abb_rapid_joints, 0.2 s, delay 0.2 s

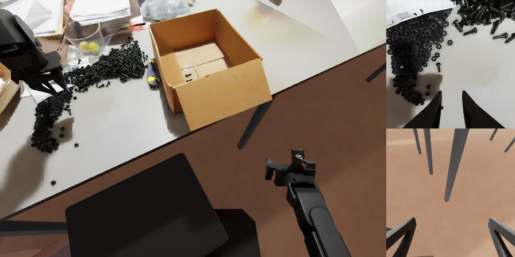R joints 22 9 -4 -95 -2 -1 18, 421 -292 -135, 82 -11 -56, -3 -99 14, 99. L joints 84 -59 -101 92 112 58 -60, 549 400 91, 0 1 -100, 47 -88 -1, 27. Torso joints 60. Base. Camera 218 24 455, 50 1 -87, 0 -100 -1
T_ROB_R: MoveAbsJ [22.0,8.9,-3.8,-95.1,-2.0,-1.2,18.1], vmax, fine, tool0;
T_ROB_R: g_MoveTo 99.2;
T_ROB_L: MoveAbsJ [83.8,-59.3,-100.7,91.6,112.0,57.6,-59.7], vmax, fine, tool0;
T_ROB_L: g_MoveTo 26.8;
Set_torso [60.0];
Set_base [0.0,0.0,0.0];

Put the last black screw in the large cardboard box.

T_ROB_L: MoveAbsJ [80.4,-60.7,-100.5,89.6,112.1,54.2,-57.0], vmax, fine, tool0;
T_ROB_L: g_MoveTo 27.1;
